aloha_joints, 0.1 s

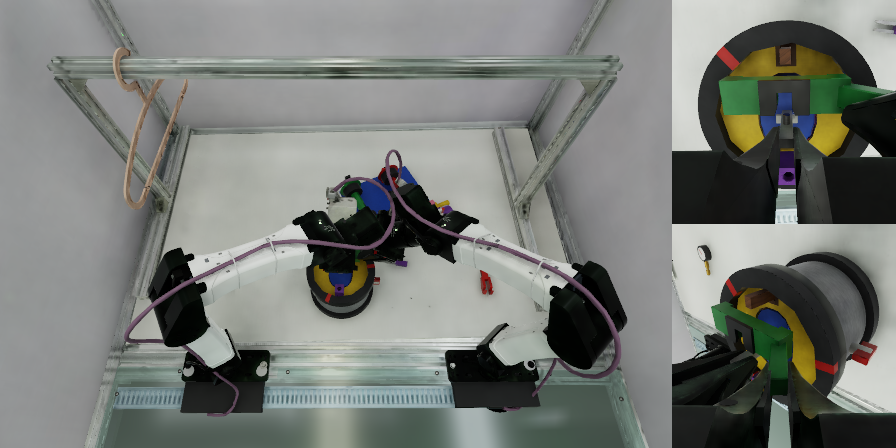R joints 40 79 55 -26 -15 55, 228 -23 160, 31 61 -73, -5 -76 -65, 12. L joints -61 92 78 -60 -25 -54, 207 33 158, 48 -3 -87, -7 -100 0, 10. Camera -167 16 969, 51 3 -86, -1 -100 -4
[-1.058, 1.602, 1.368, -1.042, -0.435, -0.938, 0.11, 0.694, 1.379, 0.965, -0.447, -0.260, 0.955, 0.14]

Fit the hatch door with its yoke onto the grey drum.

[-1.058, 1.602, 1.368, -1.042, -0.435, -0.938, 0.00, 0.701, 1.379, 0.923, -0.390, -0.253, 0.962, 0.00]
